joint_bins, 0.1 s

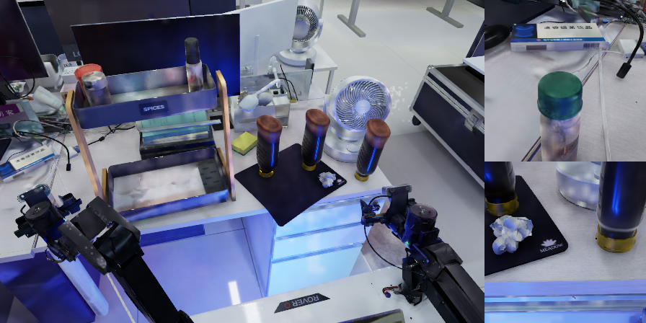R joints 0 2 1 -12 1 2, 238 -304 103, 97 -2 -26, -3 -100 -3, 88. L joints 44 111 60 38 18 3, 426 633 130, 88 41 -24, 43 -90 2, 76. Camera -286 236 867, 71 -17 -69, -24 -97 0

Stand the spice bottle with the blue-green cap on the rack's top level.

128 128 128 128 128 128 255 128 129 128 129 128 128 222
